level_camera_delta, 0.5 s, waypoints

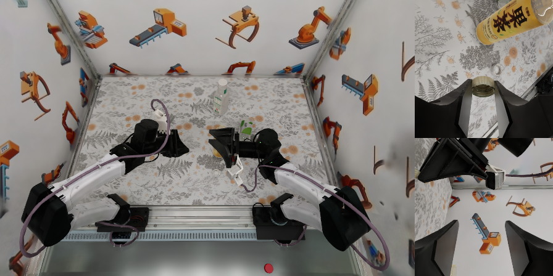R 22 692 388, -100 0 7, 0 -100 0, 62. L -87 791 400, 68 53 51, 73 -55 -41, 29. Camera 944, 1 87 49, 100 -1 0

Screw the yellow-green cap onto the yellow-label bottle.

R500498500501501501501 L528438505547537481495
